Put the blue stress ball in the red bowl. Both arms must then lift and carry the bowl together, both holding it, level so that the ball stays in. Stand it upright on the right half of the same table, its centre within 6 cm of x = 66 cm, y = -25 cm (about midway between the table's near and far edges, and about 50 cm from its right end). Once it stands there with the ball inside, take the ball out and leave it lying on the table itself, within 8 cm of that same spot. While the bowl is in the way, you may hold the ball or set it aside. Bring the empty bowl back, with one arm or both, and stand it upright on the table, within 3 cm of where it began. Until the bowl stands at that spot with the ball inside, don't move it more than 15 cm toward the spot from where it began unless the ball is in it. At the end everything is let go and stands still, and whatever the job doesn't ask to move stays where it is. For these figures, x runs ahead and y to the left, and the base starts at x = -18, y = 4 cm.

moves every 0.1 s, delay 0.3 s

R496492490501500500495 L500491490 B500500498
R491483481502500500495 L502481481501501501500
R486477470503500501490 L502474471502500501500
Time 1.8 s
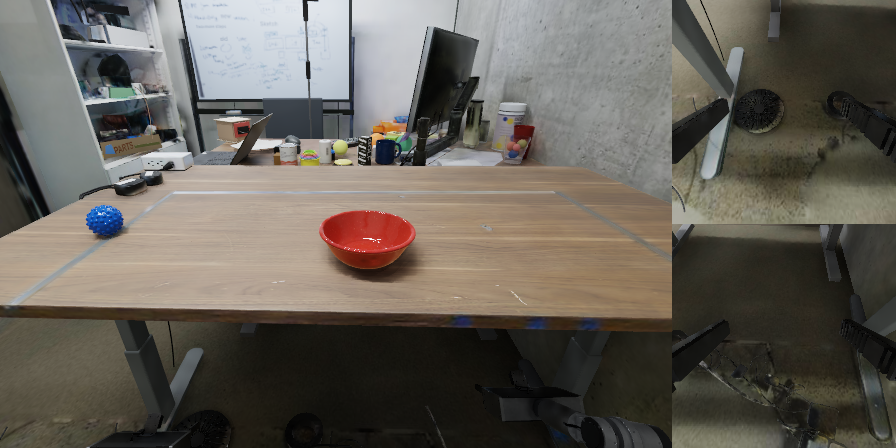C526 R599680387500565576600499500092e603641257 L405692372502566575600498499092e399643241 E500526

R483471464504500501492 L502468464
R482470461503500500489 L503467461501501501500
R482470461503500500491 L503466462
R482470461504500501489 L502466462501500501500
R482470462504500501491 L502467462502500501500
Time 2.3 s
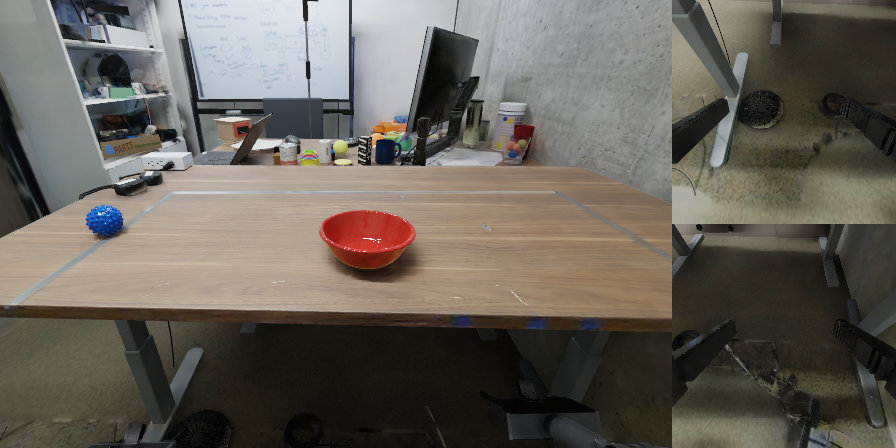C526 R593668372501561579600499500080e600643244 L406678358501563578600498500092e400643228 E500526

R482470462503500501488 L503467462
R481469462503500501491 L503466463502500501500
R481469462504499500489 L501468475
R488484479502499500491 L502481483
R489482478502500501500 L502477485501503503500
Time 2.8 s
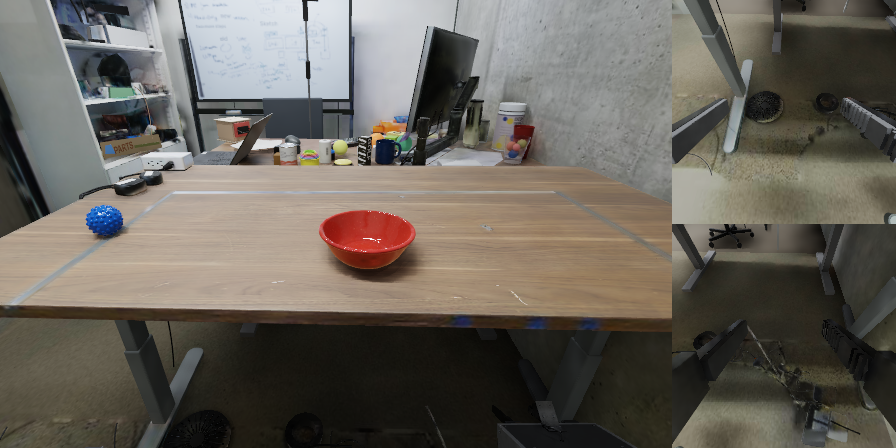C526 R585650351501556583600499499061e595641227 L407658338500560580600499501092e399637212 E500526

R491485483 L502480486e378447544
R488481478502499501492 L499470487503502503500e356421607
R483471468503499500492 L497456486505502504500e397415613
R483465466504500500491 L495447490510502504500e450431562
R490479482502500501494 L494464498504501504500e487460517
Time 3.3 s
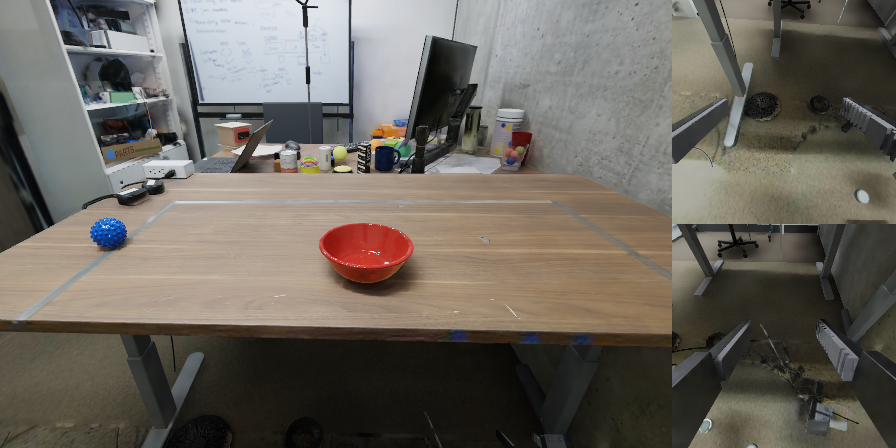C526 R579645334501552585600498499050e593634205 L409652325502559581600495502092e365624211 E500526

R491479483502499501500 L499469498503500502500
R493482487 L499475498501500501500
R493475489503500501500e495460479 L500470499503501501500
R494479493e494465484 L500474500502501501500
R493473491503499501500 L499469500504500501500
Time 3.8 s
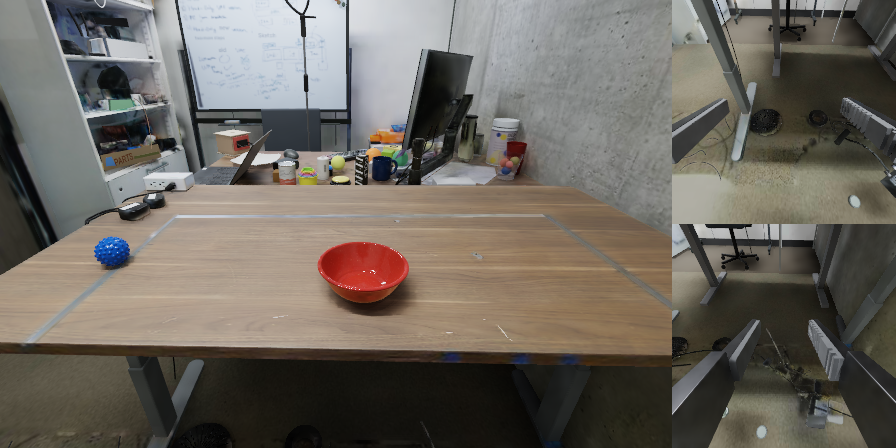C526 R575643323501547588600499499040e592625189 L410644323500552585600498501092e343610235 E500526

R494480493 L499475500502500501500
R496471496504500501495e496465488 L500470499503501500500
R497476498504500501495e495469491 L500475500502500500500
R496470497504500501500 L500469500504500501500
R497477497503500500500 L500475500502500501500
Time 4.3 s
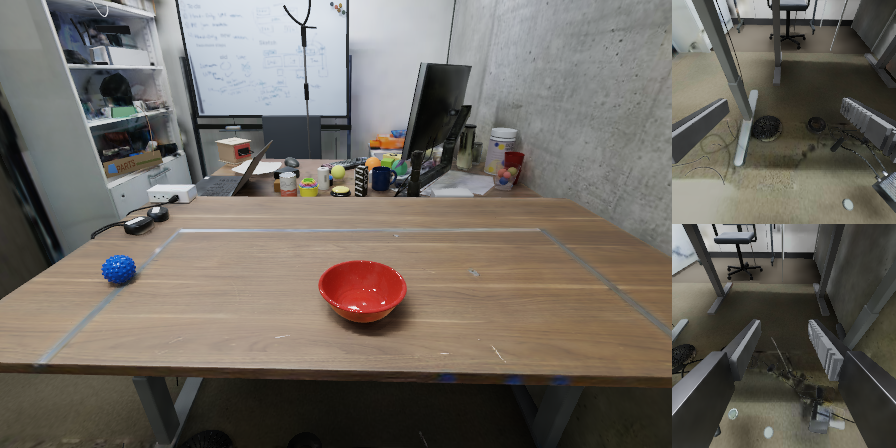C526 R572640319500542591600499500038e590616181 L408639321500548588600498501092e342608232 E500526

R497468499505499501500 L499469500503501501500
R497476500503499501500 L499475500501501501500
R498467501504500501500 L500469500503500501500
R498475500504500501500 L500475500502500501500e502482497
R497468501505499501500 L500469501501500501500
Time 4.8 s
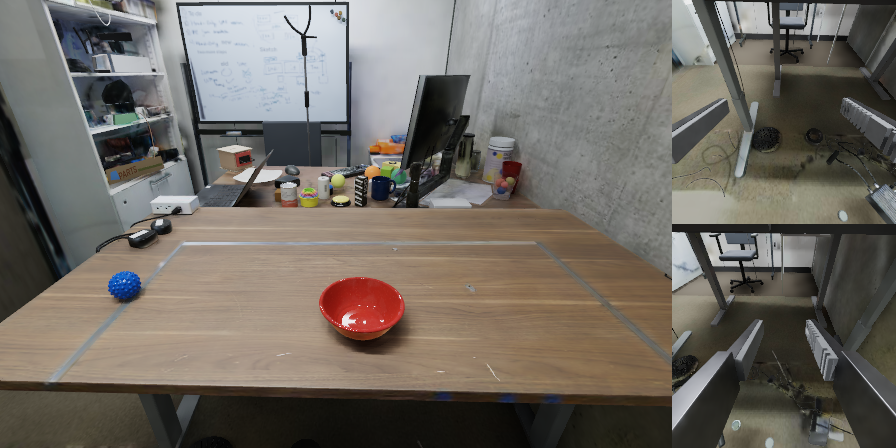C526 R572641321500536593600499500035e591615179 L409639323499543590600498502092e343611232 E500526

R498454502506499501500 L500456504508500501500
R498469502504500501500 L500469502501500501500
R498473507 L500472507498501501500
R498459513502500501500 L500461515505501500500
R497471509 L500472510500500501500
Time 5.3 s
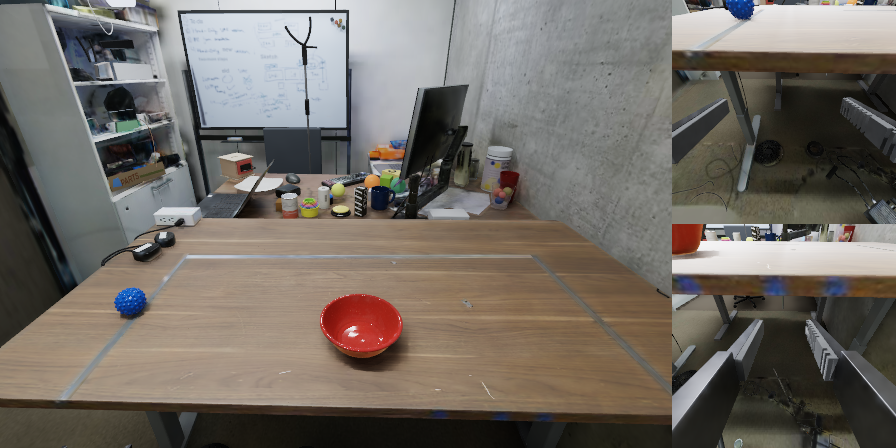C526 R566631321500527596600499500035e583610178 L403630325499537593600499501092e336607233 E500526

R497476514500499501500 L500475515
R498465525498499501500 L500465526500500500500
R498462535497499501500 L500463536499500500500
R497465540495499501500e484515562 L500466541496500501500
R497466543494500501500e474509570 L500466543494501501500
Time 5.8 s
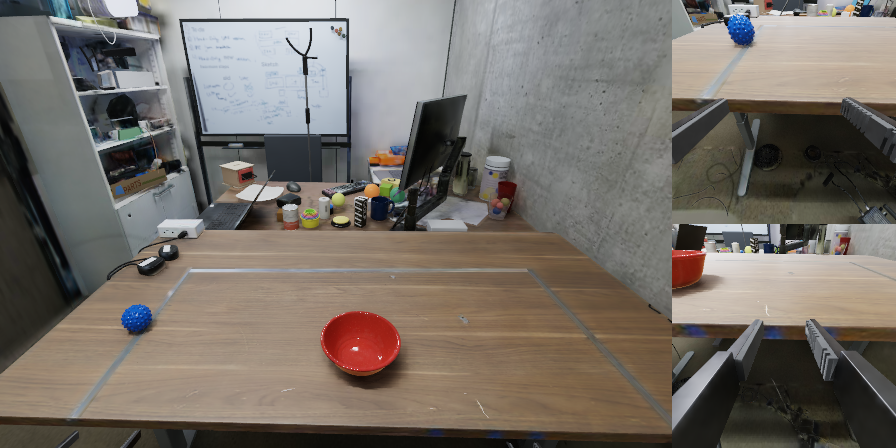C525 R570627325502527596600498499035e585616183 L407627329500536593600498500092e340606238 E500526

R497466545494500502500 L499467543493501501500e510482542
R497466545494499501500 L499468542490500501500e513484553
R496467545494499501500 L501472541487500500500
R496479526497500501500 L500476531491500500500
R497492507 L499483519494500501500e512492525
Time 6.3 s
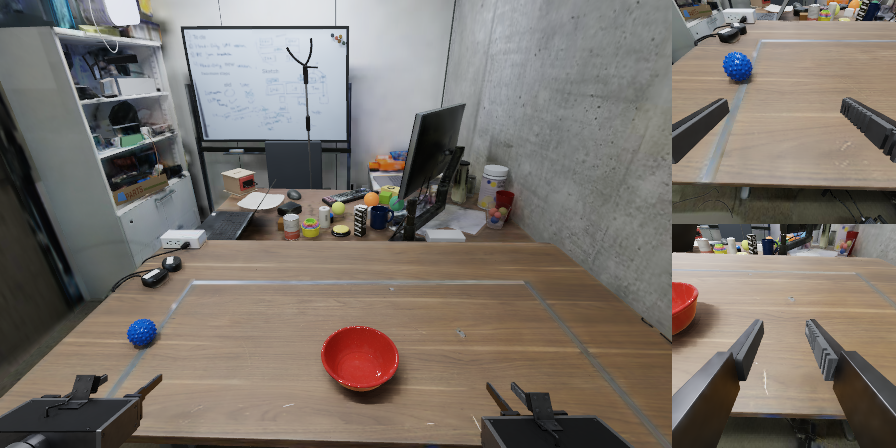C525 R567624349500538592600498501035e576637220 L403623350499547588600499501092e341607258 E500526

R498499501 L499491513495500501500e513500517
R498499501 L500494509496500500500
R498499501 L499494507497500501500
R498499501 L498495506
L498496506498500501500
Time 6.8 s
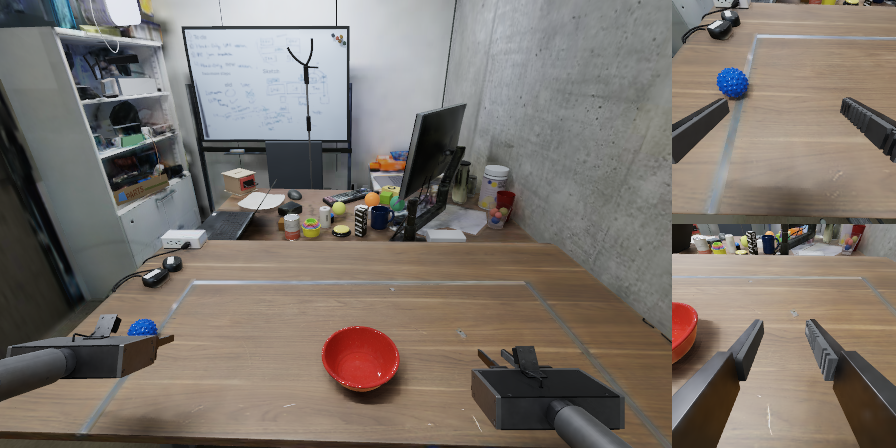C525 R566617358500543590600499501035e567638242 L404615363501560580600498501092e346601277 E500526

L498497505e505499507
L498496504498500501500e506500506
L498497504
L498497505499499501500
L498498503
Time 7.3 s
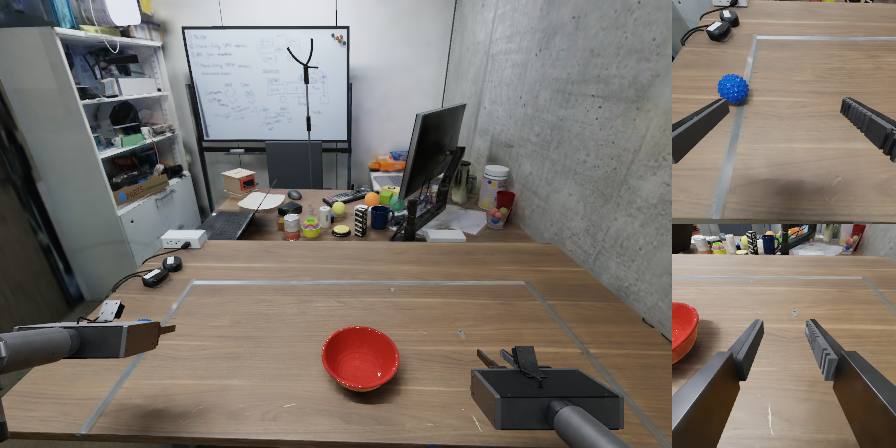C525 R566617358499543590600499501035e567638242 L404612366501562578600498501092e347598281 E500526

L498499501
hold
hold
L498500500
L498500500
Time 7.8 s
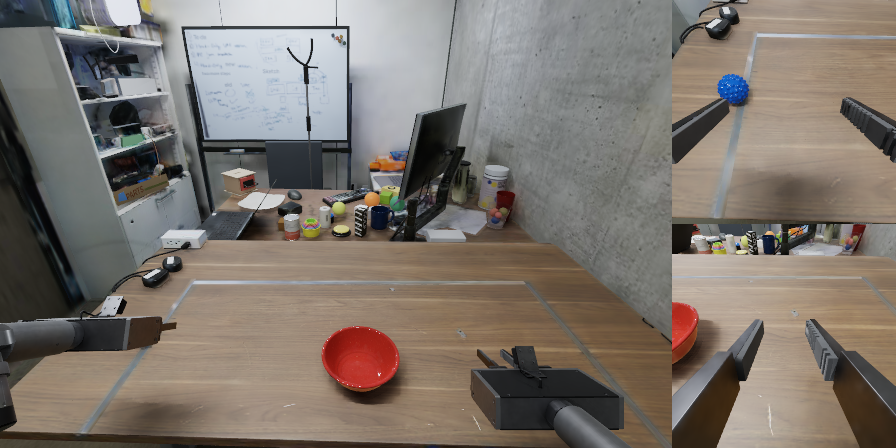C525 R566617358499543590600499501035e567638242 L404612367500564577600498501092e349598283 E500529

hold
E500620
E500620
E500574
E500519
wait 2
L499502501499501501500e499498500
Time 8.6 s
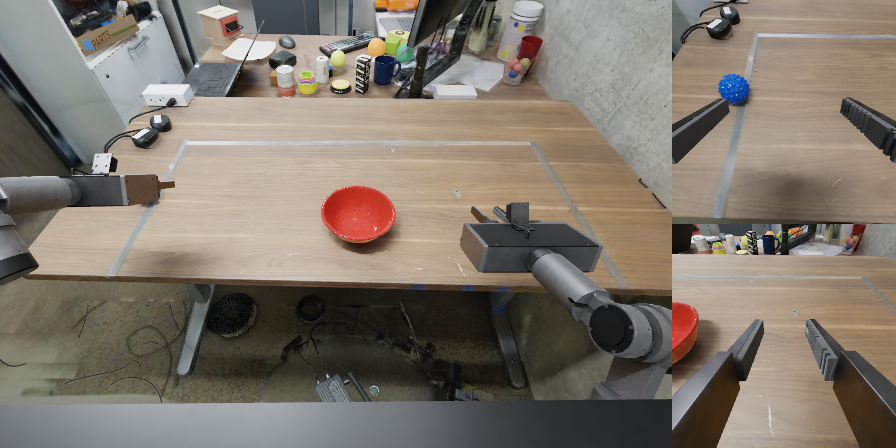C550 R569611355500543590600499501035e570632239 L407606365500564577600498501092e352591281 E500550

L495508504497503503500e497496499
L490515507494504505500e496495498
L485521509491505507500e494493498
L482525510490507507500e492492497
L479525510490508505500e491491494
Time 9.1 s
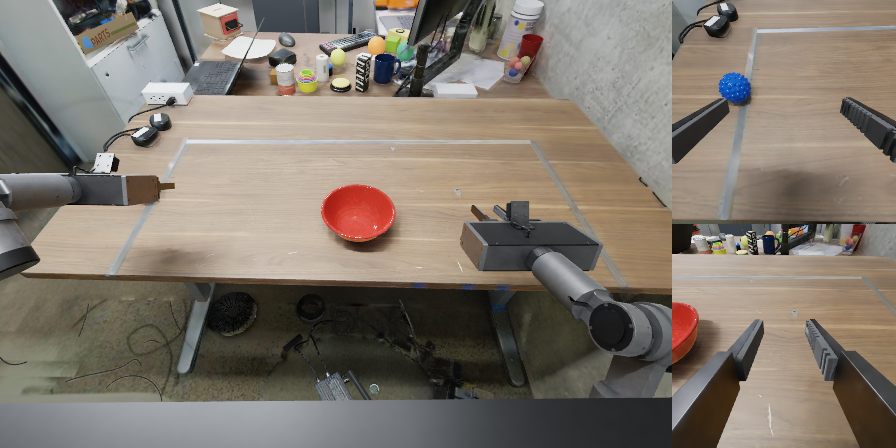C550 R569611355500543590600499501035e570632239 L405609366500567574600502498092e351590281 E500550

L476524511489509503500e490490494
L474520511490509501500e490489494
L475514511492508499500e491489494
L476509512495507496500e491490494
L478503513497506494500e492491493
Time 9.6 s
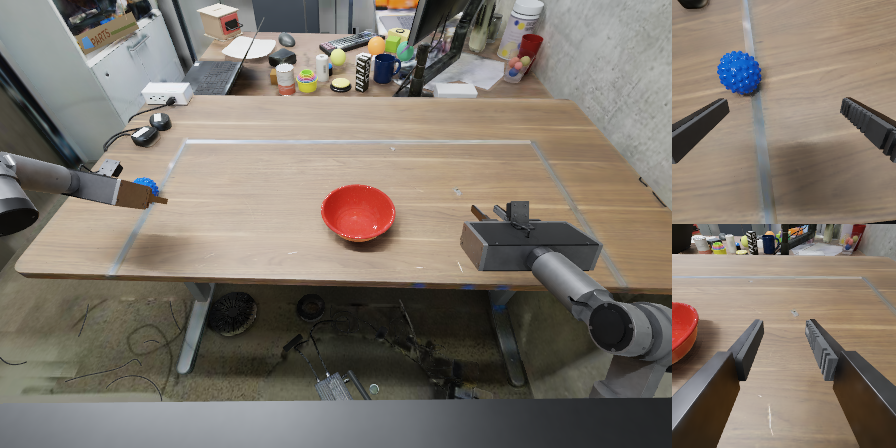C550 R569611355500543590600499501035e570632239 L394622371503580560598510481092e347586278 E500550

L480499512499504495500e493491495
L482496511500503495500e494492495
L487495508501502496500e496494496
L493497505e497497497
L497499502e499499499
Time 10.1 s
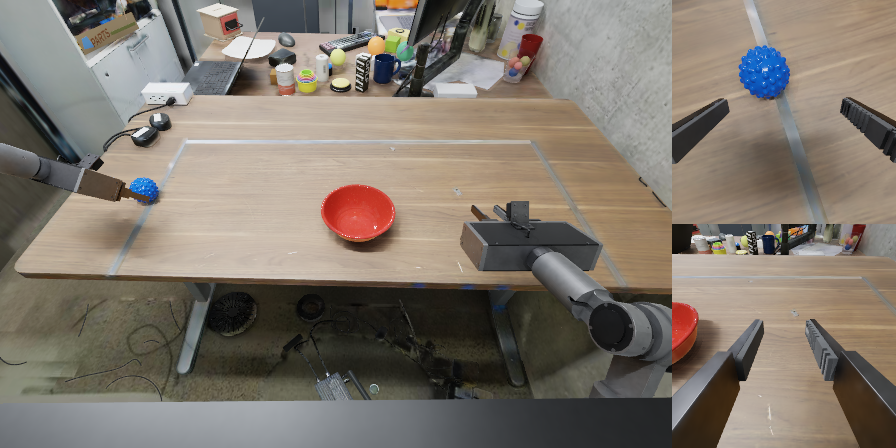C550 R569611355500543590600499501035e570632239 L382625378516583553595502469092e342581275 E500550

hold
hold
hold
hold
L500510511
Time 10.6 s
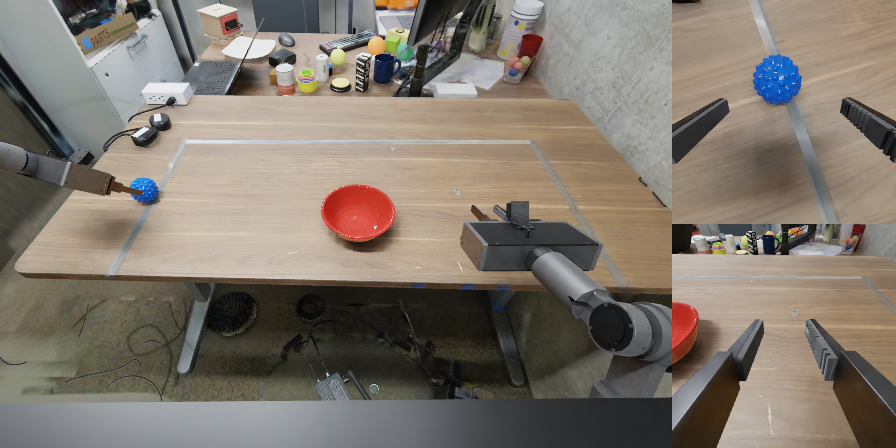C550 R569611355500543590600499501035e570632239 L379623380519582554595500468092e342580275 E500550

L500520522
L502516519
L505518516500501499489
L507525518500501499489
L508526518500500500495
L505514510500500500460
L502503502500500499460
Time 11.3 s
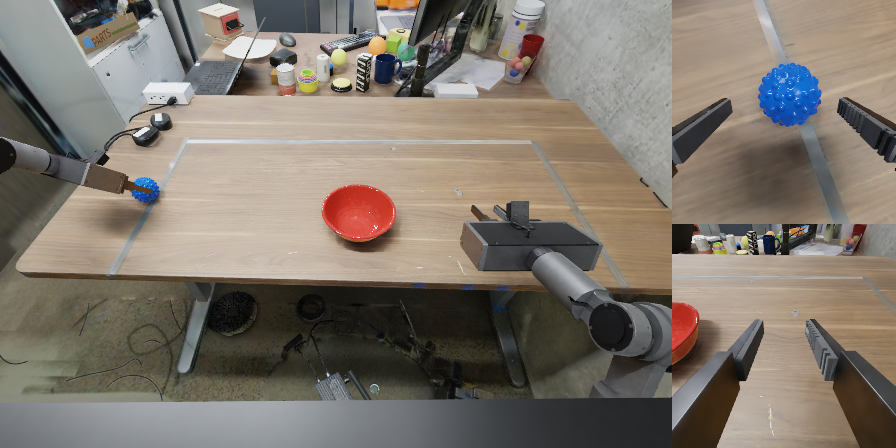C550 R569611355500543590600499501035e570632239 L379632389519582554595499467085e347583280 E500550

L500499500500500500460
L500499500500500500460
L500500500500500500460
L500500500500500500460
L500500500500500500460
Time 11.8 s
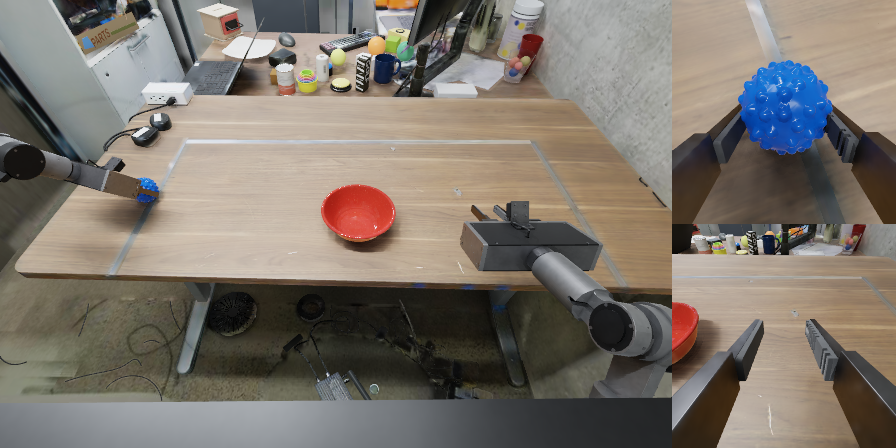C550 R569611355500543590600499501035e570632239 L381639392520582553594499467050e351586283 E500550

L503482499
L506464498
L513464496
L518471492
L520473492
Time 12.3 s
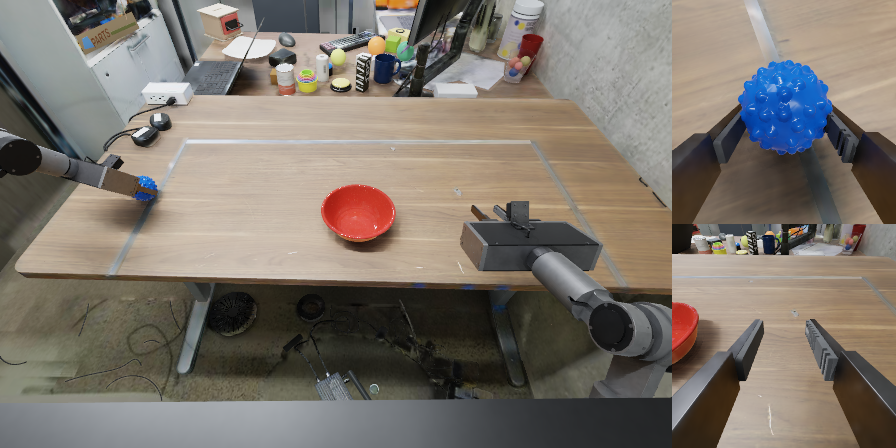C550 R569611355500543590600499501035e570632239 L382634392520582553594499467050e350585284 E500550

L519473492
L511484496
L502496500
hold
hold
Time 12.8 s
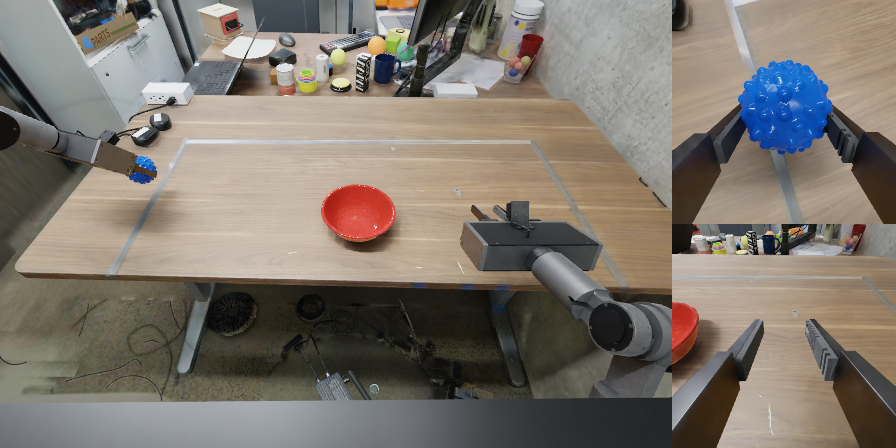C550 R569611355500543590600499501035e570632239 L391618388520582554595499467050e350579286 E500550

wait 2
B500495501
B500490501
B501486501
B501483501
B501482502
B501482502
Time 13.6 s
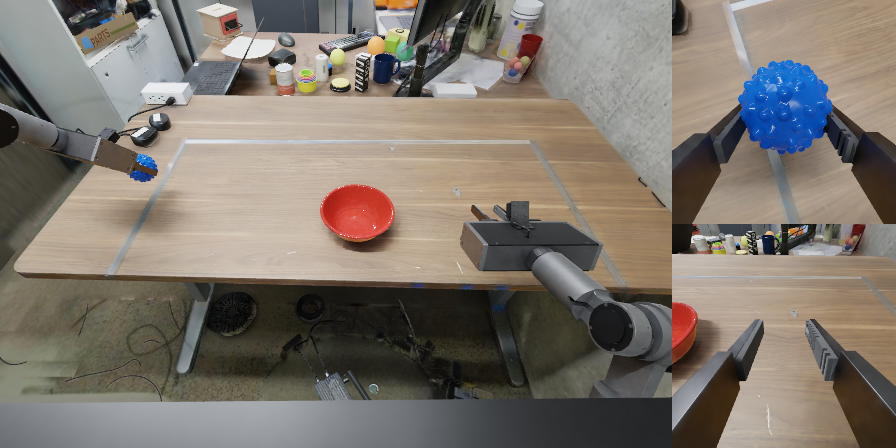C550 R575610354501543590600499499035e574631238 L398617390520582553594499466050e355578289 E500550

B502482502
B502482502
B502482502
B502482502
B502482502
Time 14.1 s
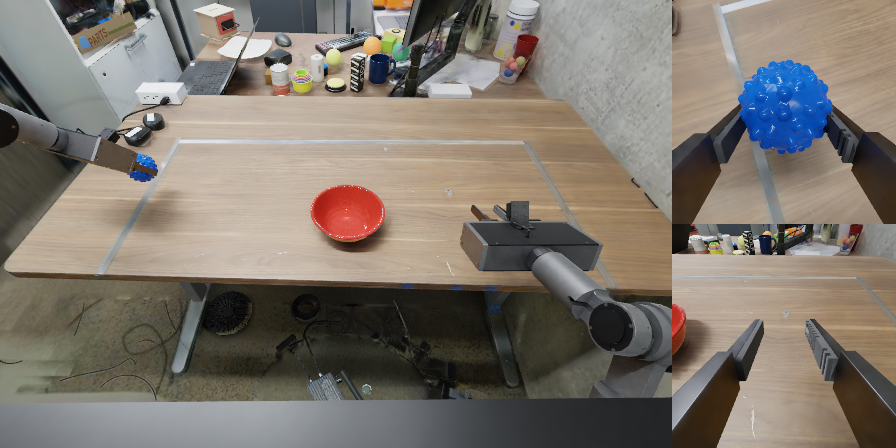C550 R569611354500543590600499500035e570632238 L391618388520582554594499467050e350579286 E500550

B502482502
B501482502
B501482502
B501481502
B502481502
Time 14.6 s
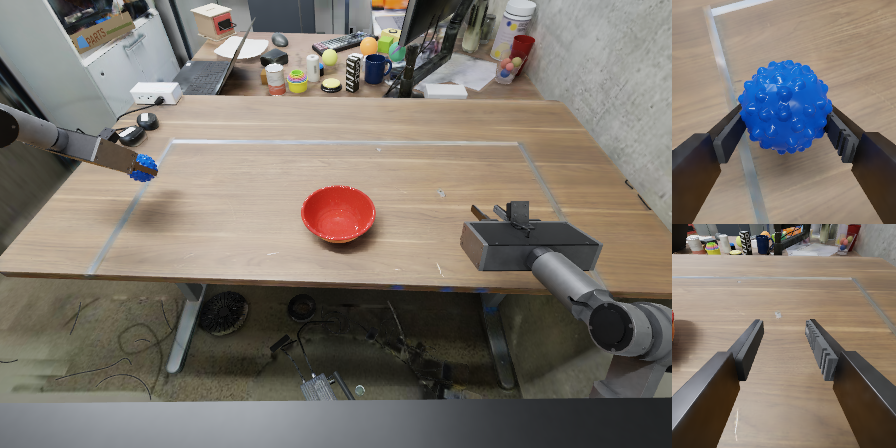C550 R570612354500543590600499500035e570632238 L392619389520582553594499467050e350580287 E500550

B502481501
B502482502
B502482502
B502482502
B502482502
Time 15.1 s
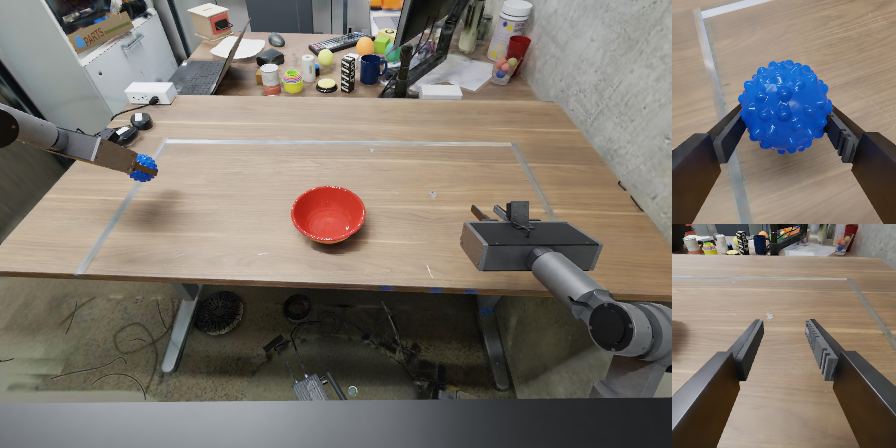C551 R567616355501543590600499499035e567637240 L389623391520582553594499466050e347584289 E500550

B502482502
B501482502
B501482502
B501482502
B502482501
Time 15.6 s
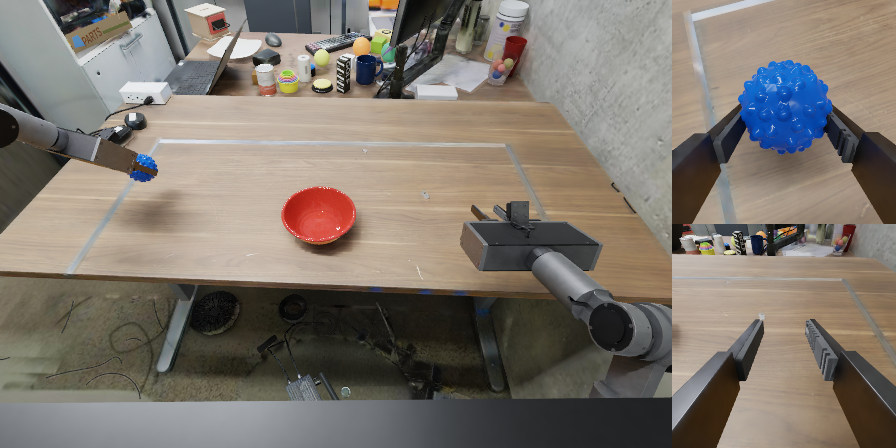C550 R571613353500543590600499500035e571634237 L393620388520582553594499467050e351581286 E500550

B502482502
B502482502
B502482502
B502482502
B502481502
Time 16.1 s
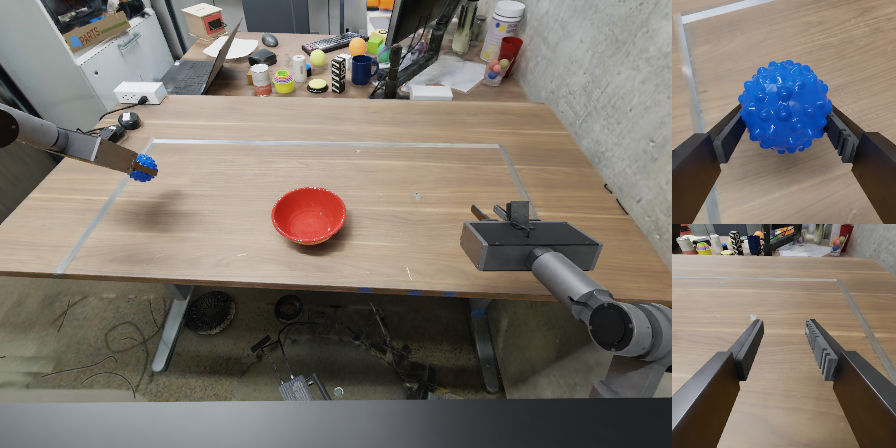C551 R568614352500543590600499500035e569635236 L390621386520582554594499467050e349582284 E500550

B502481502
B502481501
B502482502
B501482502
B501482502
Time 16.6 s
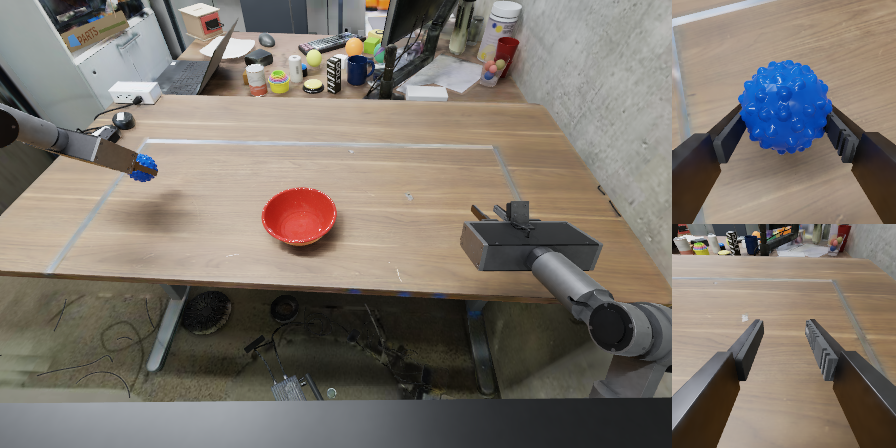C550 R569612352501543590600499499035e568632236 L391619388520582553594499466050e349580286 E500550

B501482502
B502482502
B502482502
B502482502
B502482502
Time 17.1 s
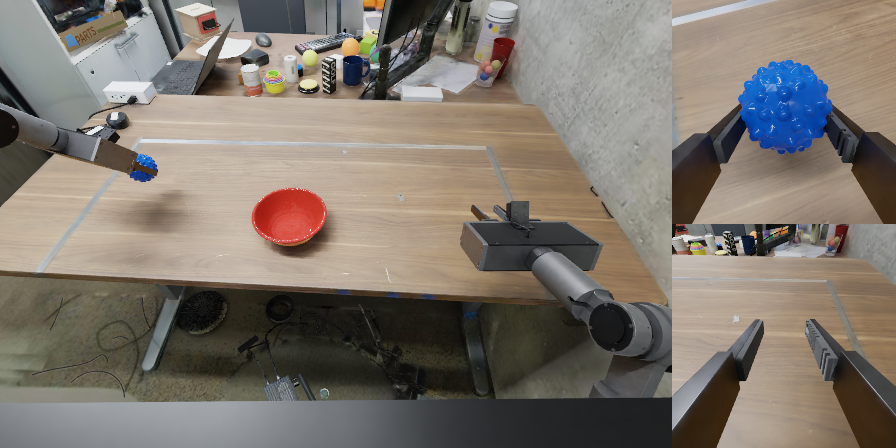C551 R571611353501543590600499499035e571632238 L394618389520582553594499466050e352579287 E500550

B502482501
B502482501
B502482502
B501482502
B501481502
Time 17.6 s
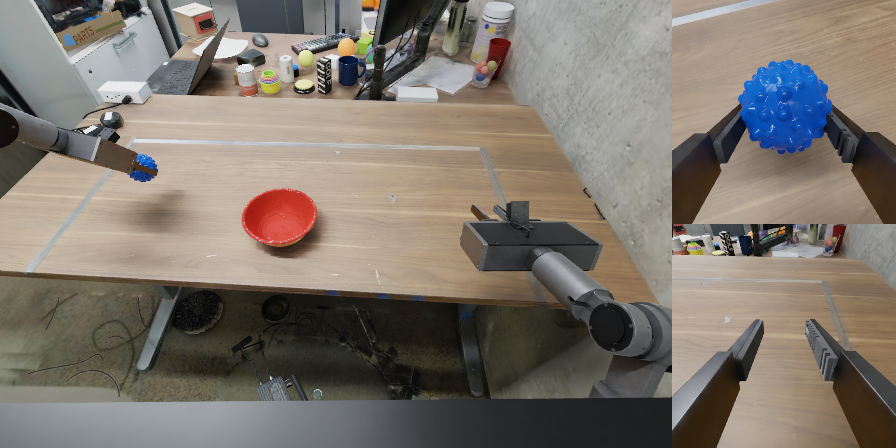C549 R570611354501543590600499499035e569632239 L393618391520582553594499466050e350579290 E500550

B501481502
B502481502
B502482502
B502482502
B502482502
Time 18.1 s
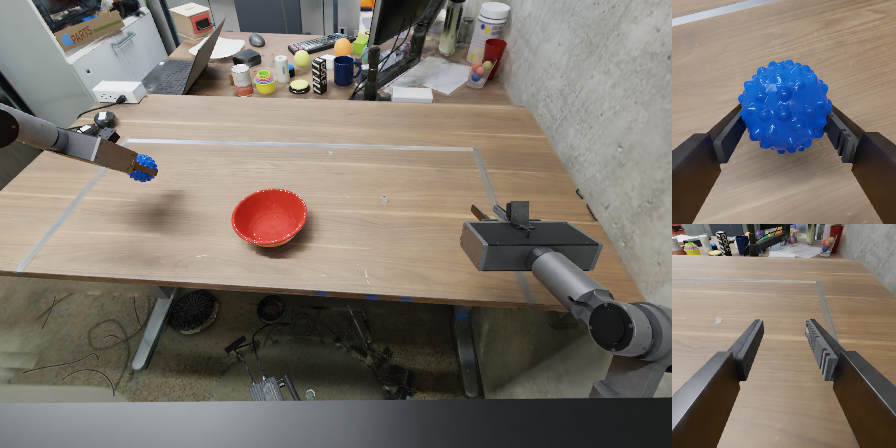C550 R571610352501543590600499500035e571631237 L394617387520582553594499466050e352578286 E500550

B502482502
B502482502
B502482502
B501482502
B501482502
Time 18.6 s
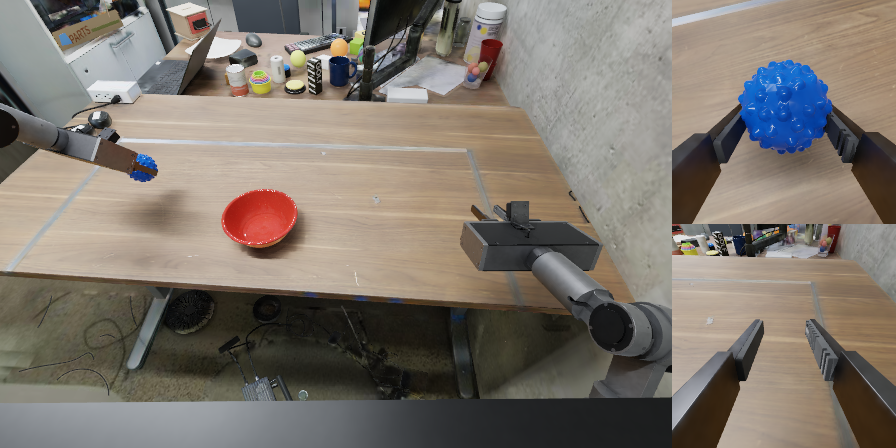C550 R570611353501543590600499499035e569631238 L392617389520582553594499466050e350579288 E500550

B501487501
B501491501
hold
hold
hold
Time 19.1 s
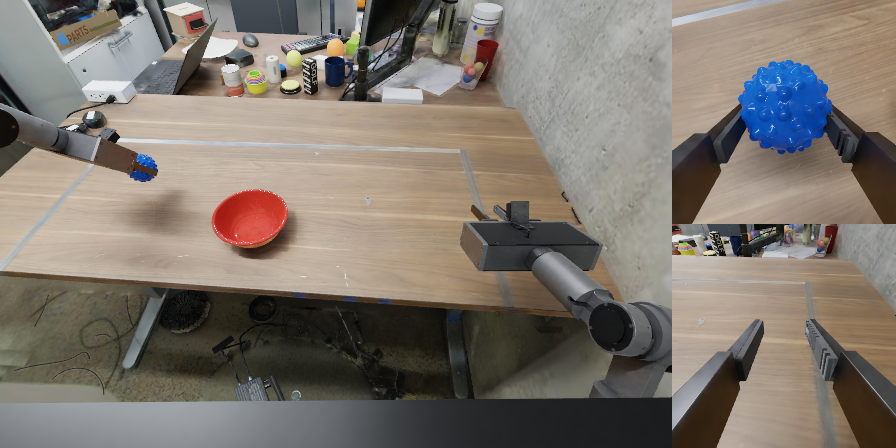C550 R573611350501543590600499499035e572631235 L396617386520582553594499466050e353579285 E500550

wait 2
L507502498e503503501
L523508493499502502490e512511507
L543513488498504504490e524519514
L559513483498504505490e536526518
L568507479499503505490e546530519
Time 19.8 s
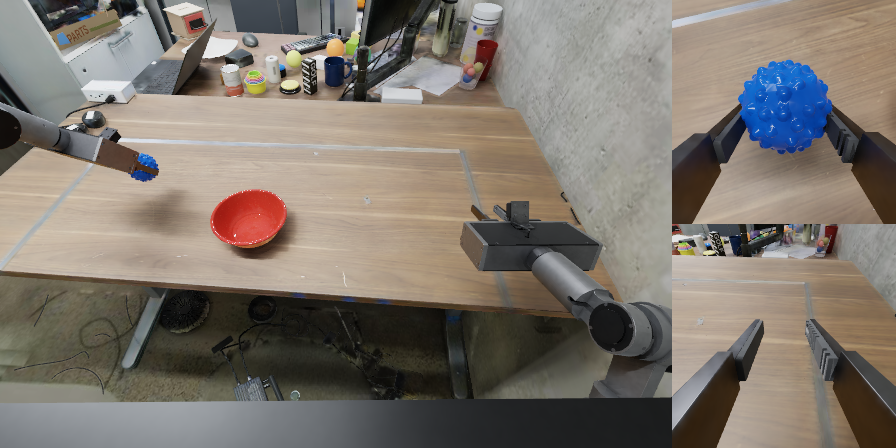C550 R573611350501543590600499499035e572631235 L398618386520582554594500466050e355580286 E500550

L571498476502501503490e554531517
L569488474505499500490e558531512
L563480474506496497490e559527508
L553475474505494495490e557521505
L540475476505493493490e550515501
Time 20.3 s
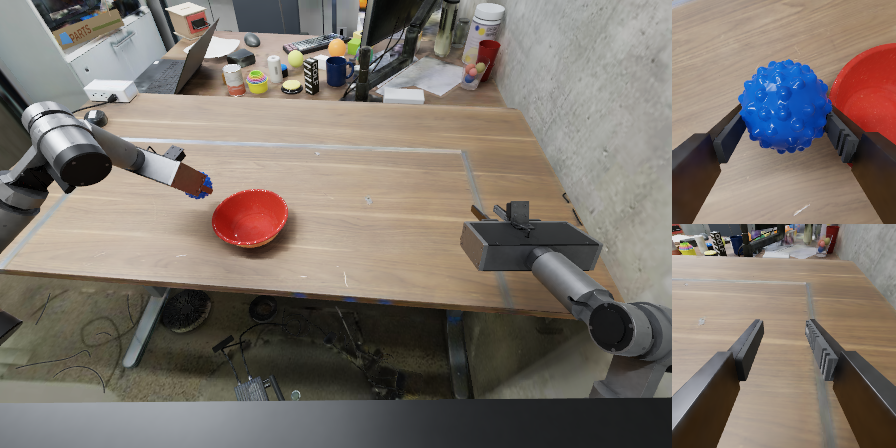C550 R573611350501543590600499499035e572631235 L431620375516583553592506462050e377594294 E500550

L529480481504494493490e538511499
L516488489502497496490e523505499
L506495495e509501500
L501499499
hold
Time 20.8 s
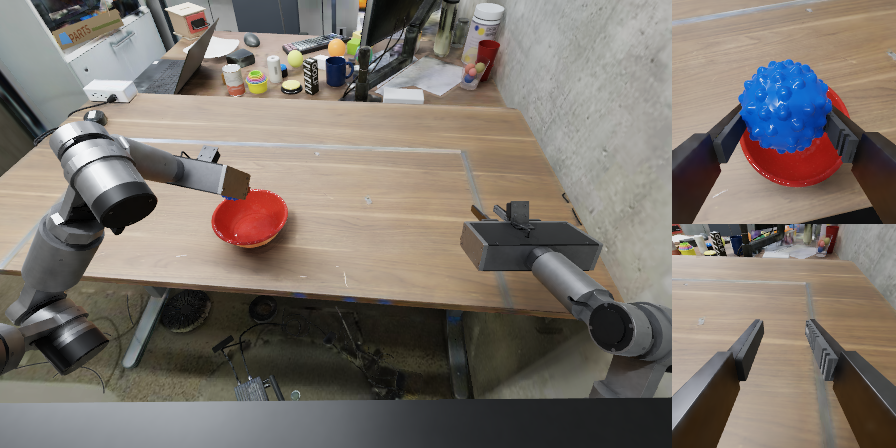C550 R573610350501543590600499499035e572631235 L453609363517577562596500473050e401604295 E500550

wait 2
L501514501
L503529501
L502526500
L501526501
L502532502
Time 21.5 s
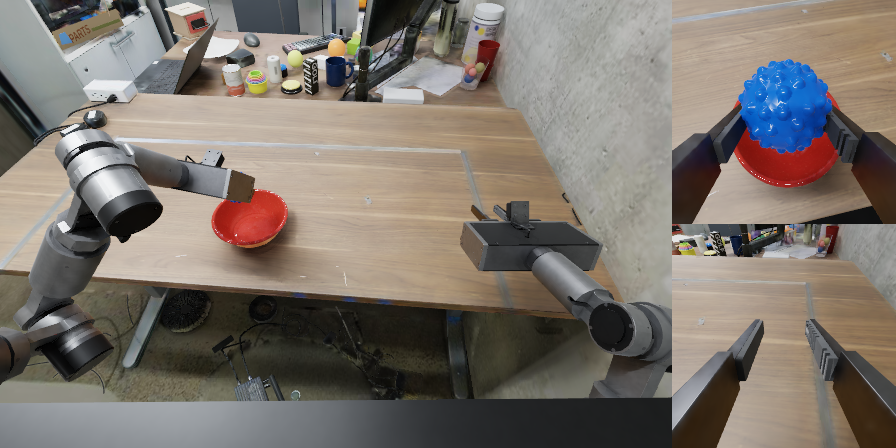C550 R573610350501543590600499499035e572631235 L455612363518576562596499473050e403606294 E500550

L502526501
L502526500
L502531501
L501526501
L501514500
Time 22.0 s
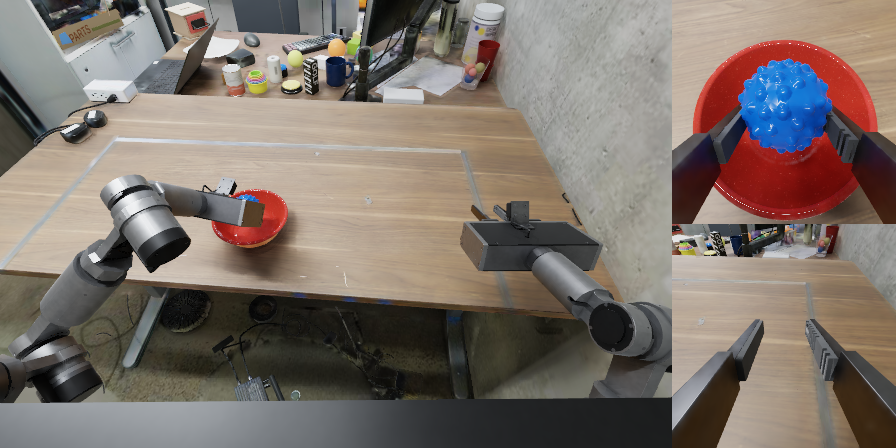C550 R573610350501543590600499499035e572631235 L456627364518576562596499473050e400614286 E500550

L501508500
L500505500500500500523
L499501500500499500523
L500500500500499500518
L500500500500500500505
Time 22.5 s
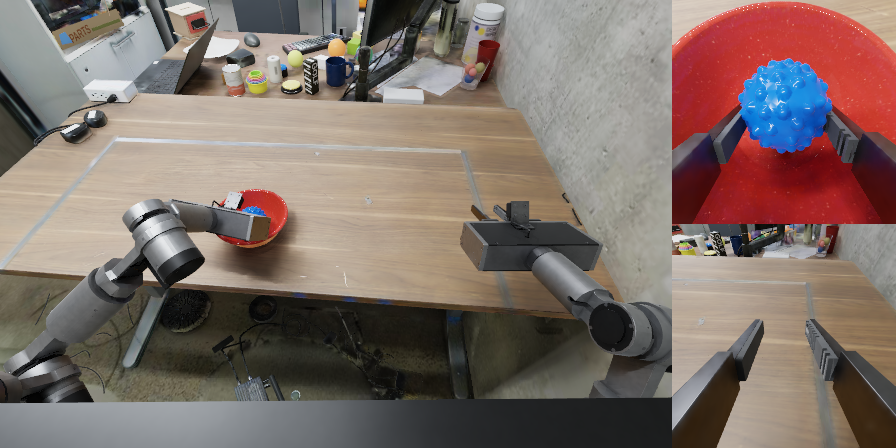C550 R573610350501543590600499499035e572631235 L457636364518576562596499473052e398618281 E500550

hold
hold
hold
L498478491
L495456483
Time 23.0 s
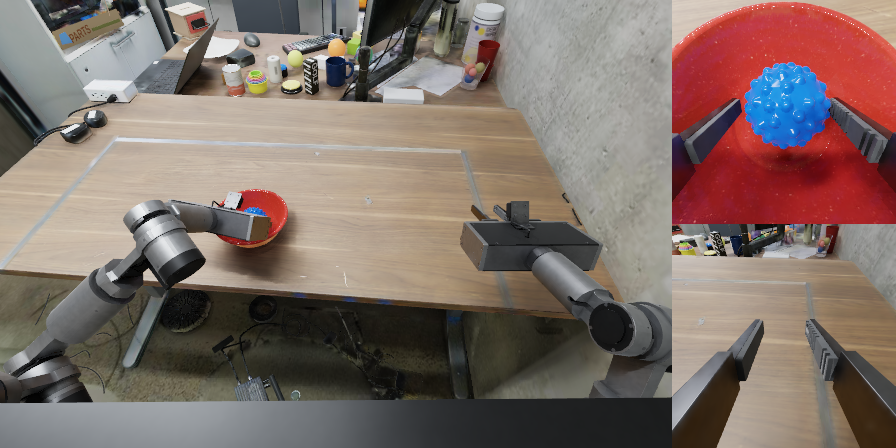C550 R573610350501543590600499499035e572631235 L456636364517576562597499474072e398617281 E500550

L491467491500498493493
L488485500500495487493
L485492501500494487489
L486491501500494487491
L486491501499494486488
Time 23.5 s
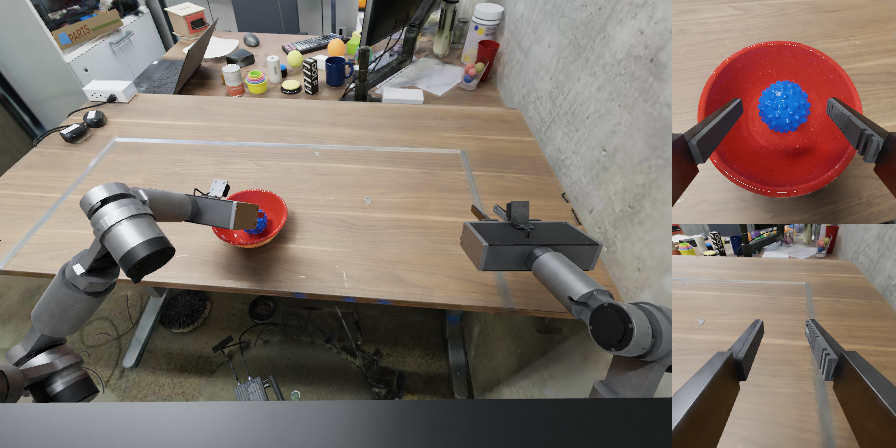C550 R573610350501543590600499499035e572631235 L454624360522575563597492476068e398616283 E500550

L486491501500494486491
L486491501500494487488
L486492500500494487490
L486491501500494486488
L485491502500494486491
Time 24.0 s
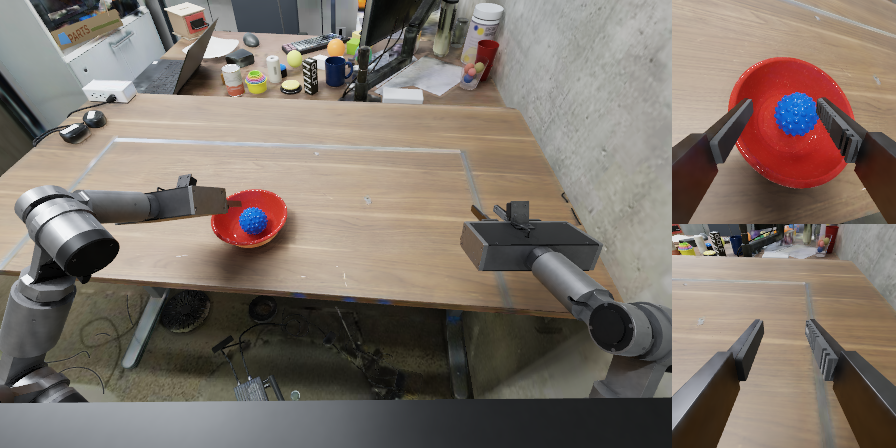C550 R573610350501543590600499499035e572631235 L446619361532568566594467488050e394620276 E500550

L492495500500497492495
hold
hold
hold
hold
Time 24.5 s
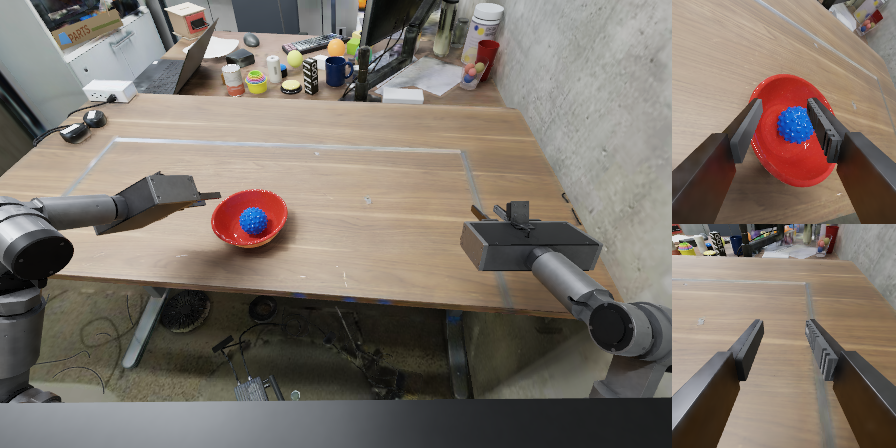C550 R573610350501543590600499499035e572631235 L439615361539561569586449496037e392623269 E500550

R496499501500499501500e500500501
R486499505500498504500e499499505
R473500510499497508500e498499511
R460499513499496510500e497498516
R448497514498495512500e495497520
R439497515497494514500e494495525
R432496514496493514500e494493527
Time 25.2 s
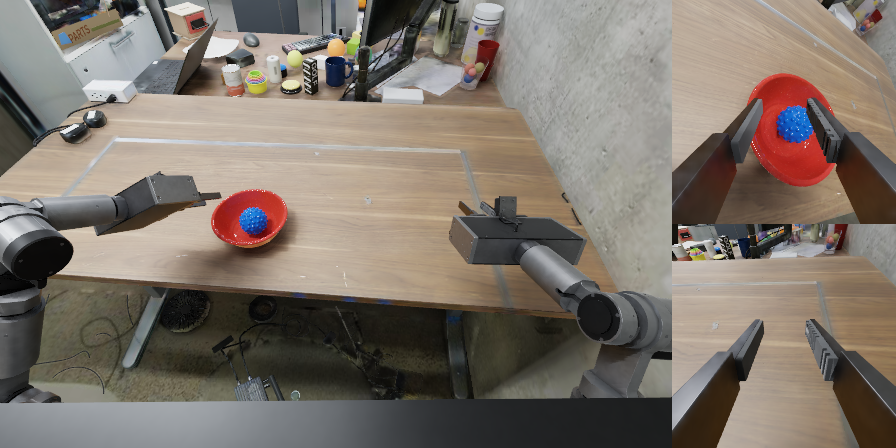C550 R565611354495543590600507502035e572631239 L440615361540561569586449496036e392624269 E500550

R428496510495493513500e493491529
R426497507494493513500e493490531
R427499503493494511500e493488532
R432501500492495509500e493485532
R438504499492497507500e493484532
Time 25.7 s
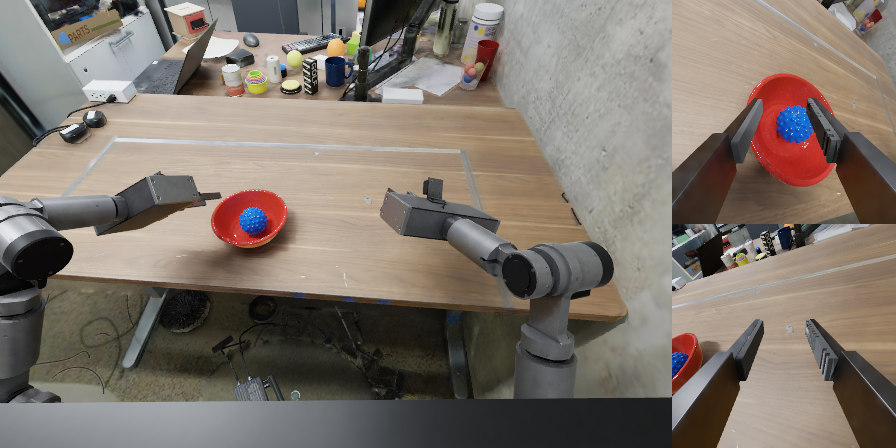C550 R533610360475545586594531511035e569628251 L440615361540561569586449496036e392624269 E500550

R446507498492499504500e493482531
R454509498493500502500e493481529
R463510499493502501500e494482526
R472511500494503500500e494482523
R480510503496504499500e496484520
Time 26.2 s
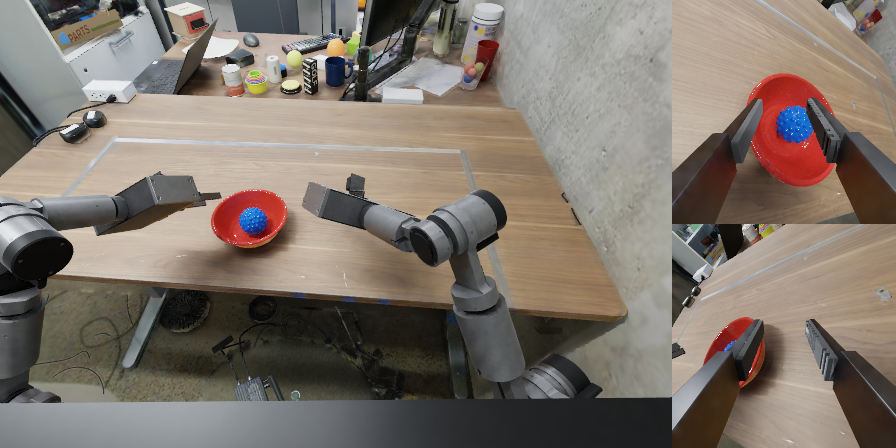C550 R495613360461553575586549509035e565619269 L440615361540561569586449496036e392624269 E500550

R487510504497505499500e496485516
R492507505498505499500e497488513
R496505504499503499500e498491509
R498502502e500495505
Re500498502
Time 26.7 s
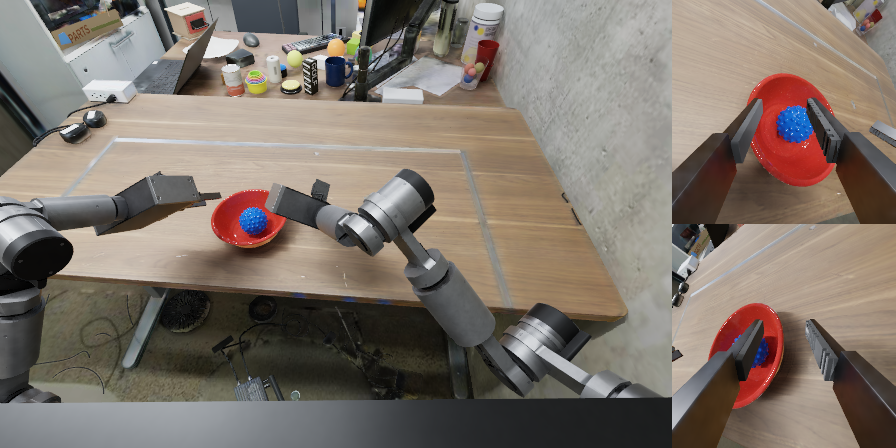C550 R483619361467560573587550498035e562611280 L440615361540561569586449496036e392624269 E500550

hold
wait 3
R495507503 L495512504
R491515505 L490523509
R490517505 L489527509
R489516505 L488527509
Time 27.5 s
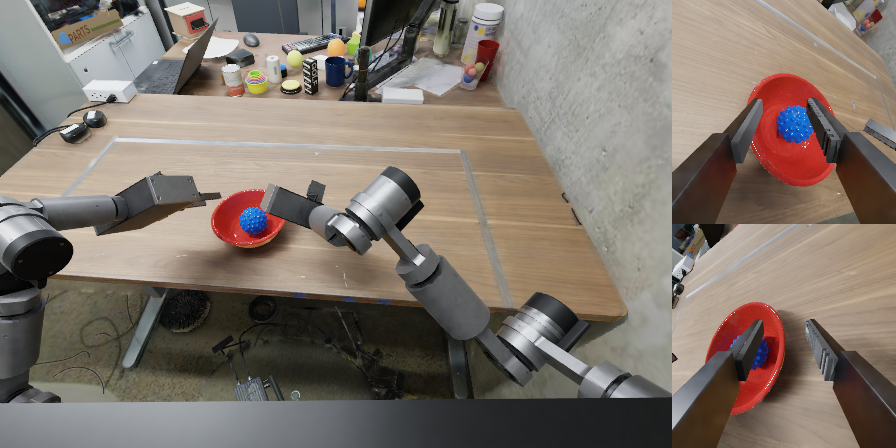C550 R481620362468561573587549496035e561609282 L439616362540560569586449495036e392624268 E500550

R487521506e490501491 L500528508
R487523507e489500491 L511525506
R490517504 L510517504
R494509503 L506510502
R496507502 L505508502
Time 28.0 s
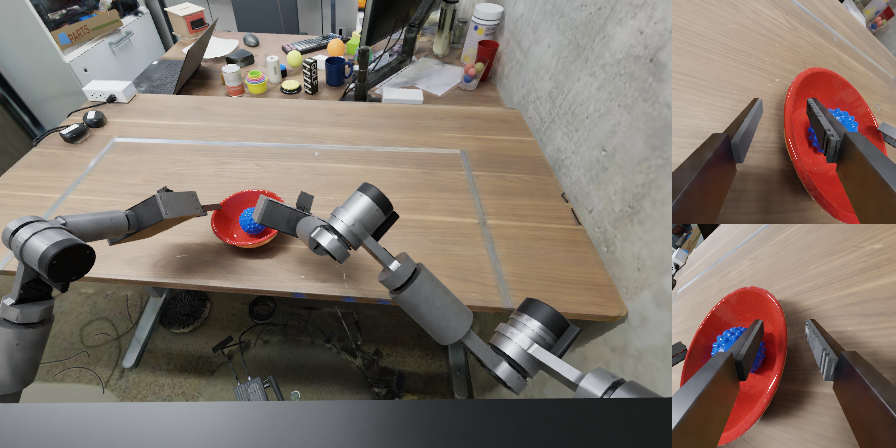C550 R475631365468561572587549497035e559609280 L436630367539561569586449496036e390627261 E500550

R497504501500501500465 L502505501500500500464
R499501500499501500465 L500501500500500500464
R499499500500500500476 L500499500500500501475
R500499500500500500489 L500499500500500501488
R500500500500500500493 L500500500500500500494
